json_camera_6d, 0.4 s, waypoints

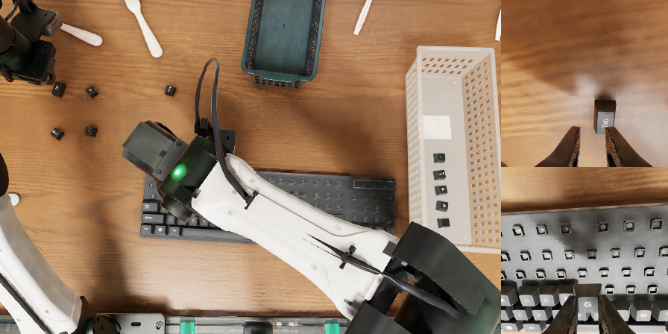R -64 45 660, -5 15 99, 99 12 3, 14. L -372 -162 732, 0 19 98, 97 22 -4, 19. Camera 719, -2 -21 -98
{"right": {"position": [-0.064, 0.045, 0.660], "rotation": [0.117, -0.981, 0.153, 0.992, 0.123, 0.032], "gripper": 0.014}, "left": {"position": [-0.372, -0.162, 0.732], "rotation": [0.229, -0.956, 0.185, 0.973, 0.224, -0.045], "gripper": 0.019}}

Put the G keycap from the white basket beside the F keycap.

{"right": {"position": [-0.062, 0.051, 0.663], "rotation": [0.117, -0.985, 0.129, 0.993, 0.119, 0.006], "gripper": 0.008}, "left": {"position": [-0.372, -0.162, 0.732], "rotation": [0.229, -0.956, 0.185, 0.973, 0.224, -0.045], "gripper": 0.017}}
